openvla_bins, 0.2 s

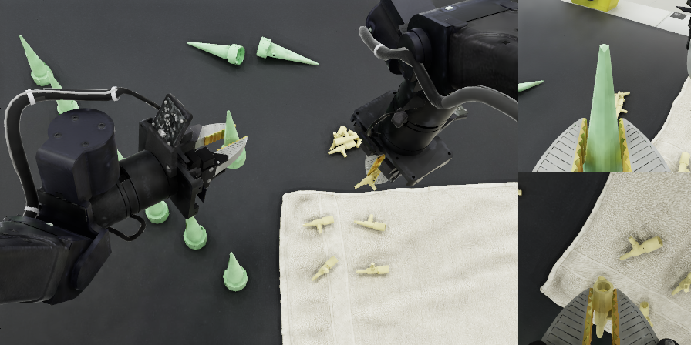R 145 -1 692, -14 47 87, 57 75 -32, 9. L -32 -39 649, 77 -40 50, 61 69 -40, 17. Camera 716, -2 -48 -88

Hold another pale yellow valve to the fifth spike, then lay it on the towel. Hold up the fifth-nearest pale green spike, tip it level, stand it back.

149 137 131 123 130 126 0 129 128 128 128 138 146 0
